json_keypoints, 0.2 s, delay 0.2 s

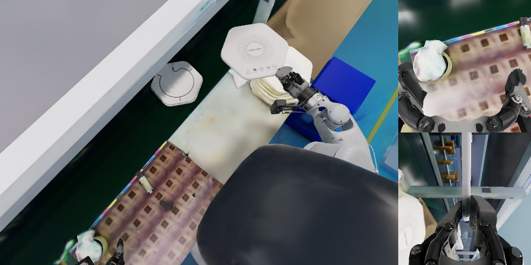R 255 -526 261, 99 -17 0, 0 0 100, 10. L 350 339 156, 77 -23 -59, -27 -96 2, 120. Camera 198 19 967, 19 -24 -95, -78 -63 0
{"right": {"points": [137.1, -506.4, 261.7, 255.4, -526.2, 246.0, 255.5, -526.2, 276.2]}, "left": {"points": [257.5, 366.2, 227.1, 330.7, 271.3, 156.8, 369.1, 406.2, 154.6]}}

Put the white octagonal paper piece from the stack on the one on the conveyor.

{"right": {"points": [177.1, -496.8, 217.5, 294.3, -521.3, 204.1, 294.4, -523.4, 224.0]}}
